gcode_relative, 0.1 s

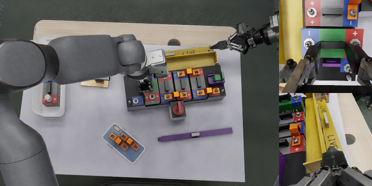R 586 -190 103, -6 85 -52, 100 7 -1, 0. L 442 19 114, 4 -24 -97, -99 -16 1, 36. Camera 108 43 1230, 26 1 -97, 4 -100 0

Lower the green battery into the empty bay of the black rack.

T2 G91 G1 X-0.1 Y0.3 Z-3.6 A0.0 B0.0 C0.0 S0.0
